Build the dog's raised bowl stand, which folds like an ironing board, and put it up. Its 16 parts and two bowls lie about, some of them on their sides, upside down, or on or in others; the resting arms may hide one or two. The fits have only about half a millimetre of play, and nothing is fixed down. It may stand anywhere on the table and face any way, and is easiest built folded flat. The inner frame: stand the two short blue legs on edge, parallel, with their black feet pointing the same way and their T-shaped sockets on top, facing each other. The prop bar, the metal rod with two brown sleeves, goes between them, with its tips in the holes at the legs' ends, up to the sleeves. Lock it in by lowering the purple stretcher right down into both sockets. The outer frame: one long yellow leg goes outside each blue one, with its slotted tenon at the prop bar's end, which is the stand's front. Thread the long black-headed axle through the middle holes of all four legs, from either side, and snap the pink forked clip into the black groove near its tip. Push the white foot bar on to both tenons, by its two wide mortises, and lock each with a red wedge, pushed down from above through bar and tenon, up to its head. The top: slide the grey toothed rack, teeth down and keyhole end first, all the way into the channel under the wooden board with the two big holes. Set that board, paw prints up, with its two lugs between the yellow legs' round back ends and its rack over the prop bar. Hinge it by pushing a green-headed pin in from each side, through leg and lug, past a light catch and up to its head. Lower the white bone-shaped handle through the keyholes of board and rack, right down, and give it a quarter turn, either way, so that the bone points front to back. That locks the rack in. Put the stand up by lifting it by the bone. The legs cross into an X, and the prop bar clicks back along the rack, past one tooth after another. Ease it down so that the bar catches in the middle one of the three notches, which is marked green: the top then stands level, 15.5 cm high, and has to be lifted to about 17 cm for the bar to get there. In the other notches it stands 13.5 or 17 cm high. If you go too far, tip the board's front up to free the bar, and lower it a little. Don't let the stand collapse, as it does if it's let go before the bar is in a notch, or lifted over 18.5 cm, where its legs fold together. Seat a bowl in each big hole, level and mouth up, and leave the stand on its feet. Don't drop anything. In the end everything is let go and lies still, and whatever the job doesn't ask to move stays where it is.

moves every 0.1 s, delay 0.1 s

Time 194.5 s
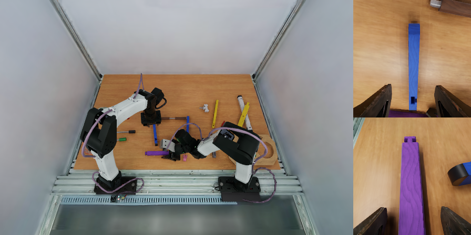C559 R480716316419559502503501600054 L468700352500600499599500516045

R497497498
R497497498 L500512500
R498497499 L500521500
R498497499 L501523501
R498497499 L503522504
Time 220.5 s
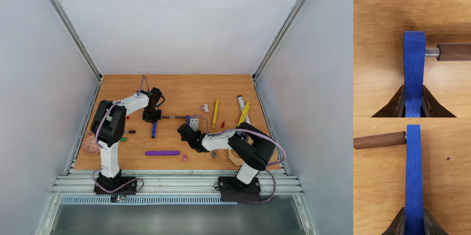C559 R517713351491571570599515497014 L467713363505600499600495496014

R504500501 L481495497500497506490
R505501500 L484498497499497506490
R506501500 L488502496498498506490
R506501500 L493503496498499504490
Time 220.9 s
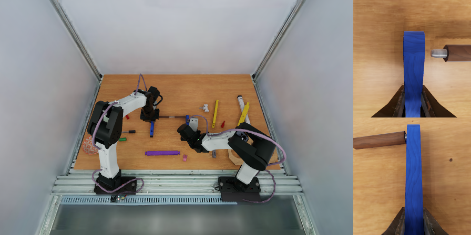C559 R517713351490570570599516498014 L464711363503600501600497498014

R506501500 L496502498499499503490
R505501500 L499502499
R505501500 L500502500
R505501500 L501502500
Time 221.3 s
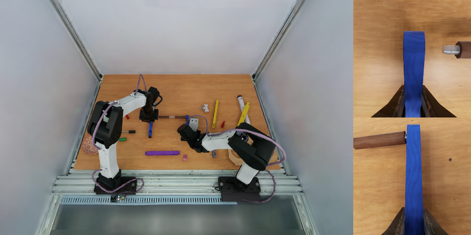C559 R517713351491571570599515498014 L463711363500600500600500498014

R503500501 L502502500
L502502500
L502502500
L502502500
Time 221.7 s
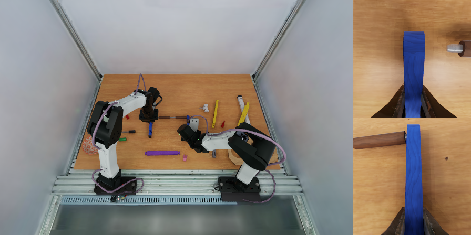C559 R518713351492571570599513497014 L463711363500600500600500499014

L501502500
L501502500
L501502500
L501502500
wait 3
L504501500
L507500499
L509500500
L510499501
L511498503
L511496505
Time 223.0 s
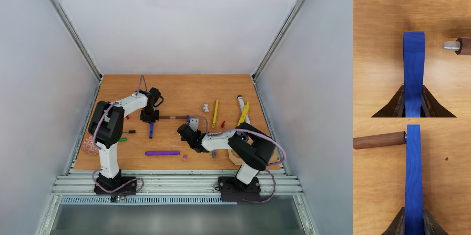C559 R518713351492571570599513497014 L464712362500600499600500499014

L511494506501500499490
L509494505
L507494504
L505495504
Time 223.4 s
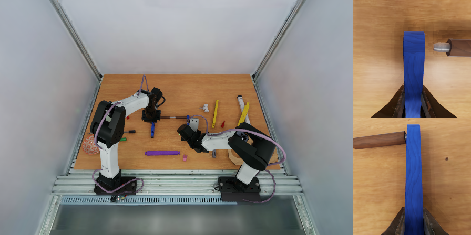C559 R518713351492571570599513497014 L466712362500600499600500499014

L504495504
L504495504
L504496504
L504496504
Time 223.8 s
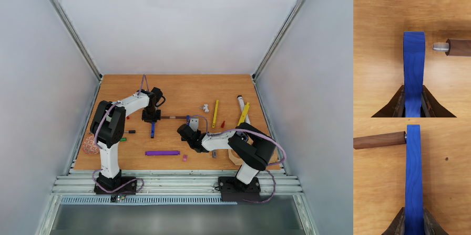C559 R518713351492571570599513497014 L466711363500600500600500499014

L503498502
hold
hold
hold
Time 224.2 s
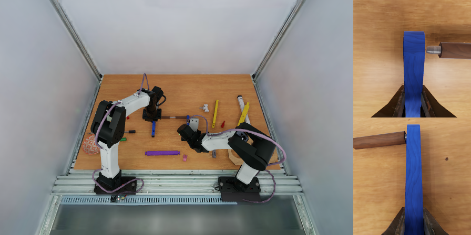C559 R518713351492571570599513497014 L467711363500600500600500499014

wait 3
L502500500
L503500500
L504500500
L504500500
L504499501
L503500500
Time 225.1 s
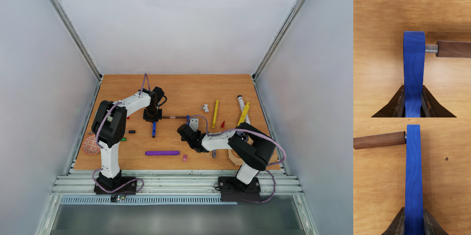C559 R518713351492571570599513497014 L468711363500600500600500499014

L502501500
L502502500
L502503499
L502504499
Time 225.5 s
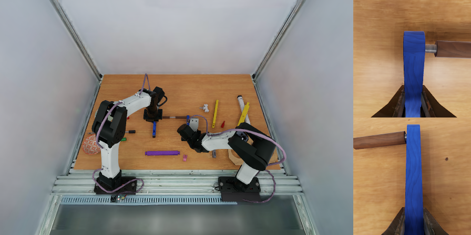C559 R518713351492571570599513497014 L468711363500600500600500499014

L502504499
L502505498
L502506497
L502507497
L502508496
L502509496
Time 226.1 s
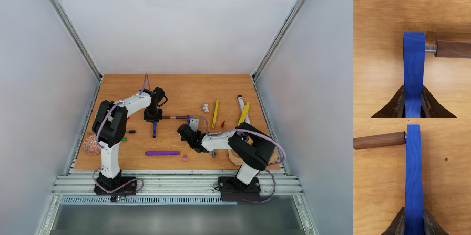C559 R518713351493571570599513497014 L469712362499600500600501500014

L502509496
L503510496
L503510496
L503511495
L503511495
L503511495
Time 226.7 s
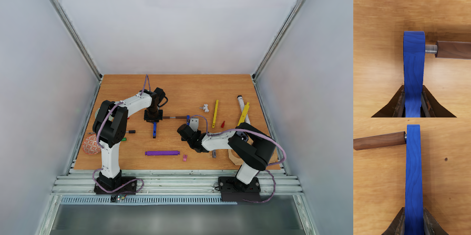C559 R518713351493571570599513497014 L469713362499600500600501500014

L503510496
L504508497
L505505497
L505503498
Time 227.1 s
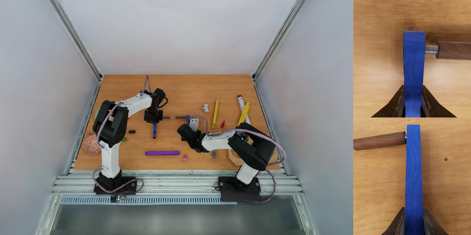C559 R518713351493571570599513497014 L469713362499600500600501500014

L506501499
L506500499
L507498500
L510498501
L513497501500502498490
L512498501501502498490
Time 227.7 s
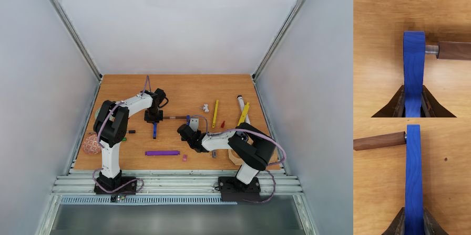C559 R518713351493571570599513497014 L469713362498600499600502500014

L511498501501502497490
L510499501501502497490
L509499501501502497490
L509499501501502497490
L509499501501502497490
L509499502501502497490
L509499502501502497490
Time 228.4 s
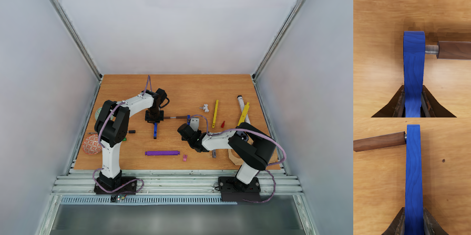C559 R519713351494571570599513496014 L470713361497600498600503500014

R498500499 L508499502501502497490
R498500499 L507499502501501497490
R497500499 L506499502501501497490
R497500499 L506499502501501497490
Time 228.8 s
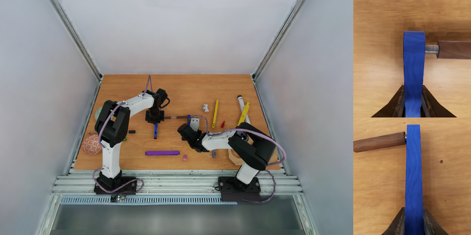C559 R519713351495570571599513495014 L470713361497600499600503500014

R497500499 L505499502501501497490
R497500499 L505499502
R497500499 L505499502
R497500499 L505499502
R497500499 L504499501
R497500499 L499499501
R497500499 L494499502
R497500499 L489499502
R497500499 L485499501
R497500499 L482498499
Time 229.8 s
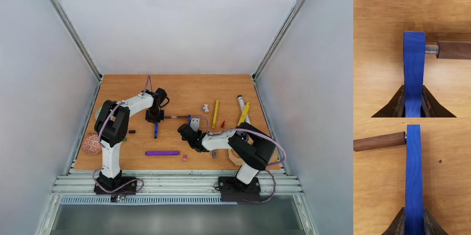C559 R519713351495571571599513495014 L470713363500600500600500499014

R497500499 L480498496
L479497494
L477495494499499503490
L476494493499498503490
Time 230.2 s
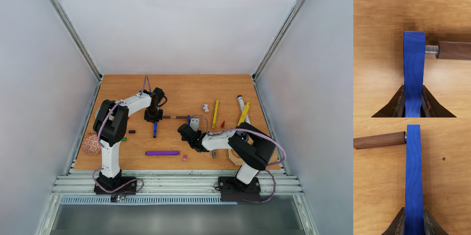C559 R518714351493572570599514496014 L469714364503600500600497497014

R500498501 L474493494499498504490
R501498501 L475493493499498505490
R502499501 L476494493499498505490
R502499501 L477494492499497506490
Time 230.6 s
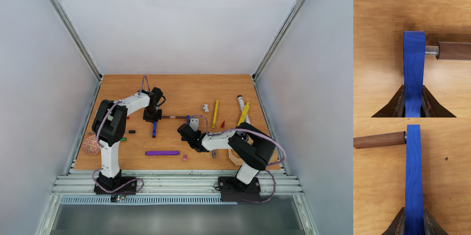C559 R518713351492571570599514497014 L468714364505600499600495496014

R503500501 L477494492499497506490
R502500501 L478494492499497506490
R502500501 L478494492499497506490
R503500501 L480495493499497506490
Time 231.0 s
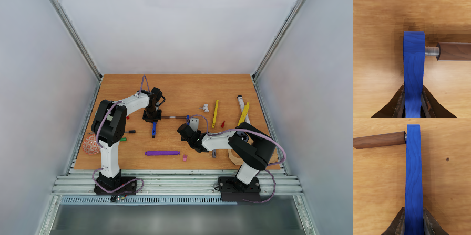C559 R517713351491571570599515497014 L467714363505600500600495496014

R504501500 L482497495499497506490
R506502500 L485500496499498506490
R507503499499502497490 L488502496498499505490
R508504499499502497490 L491502496499499504490
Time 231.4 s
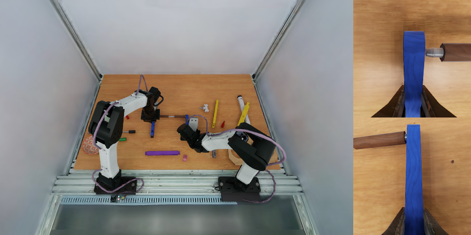C559 R516712351490570571599516498014 L465712363503600500600497498014

R508504499498502497490 L494501498
R508504499499502497490 L497501499
R507504499499501497490
R506502500 L501499502
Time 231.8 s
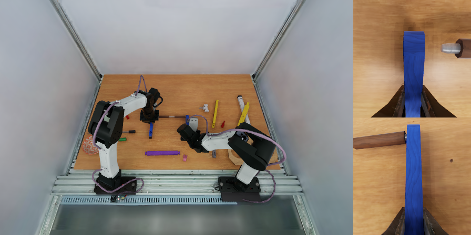C559 R517713351491570570599515498014 L463713362500600499600500498014

R505502500 L501499502
R504501500 L501499501
R503501500 L501499501
R502500500 L501499501
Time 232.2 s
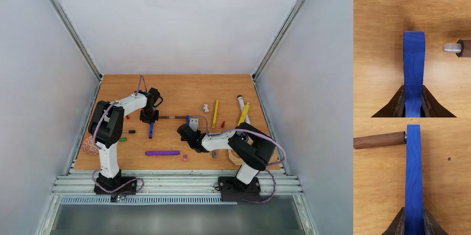C559 R517713351492571570599514498014 L463713362500600499600500498014

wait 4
L504498501
L506497501
L508495501
L509495502
L511494502
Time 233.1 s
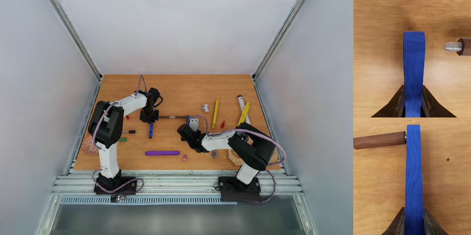C559 R517713351492571570599514497014 L463712362500600499600500498014

L513494503
L513495503
L512497502
L509498502
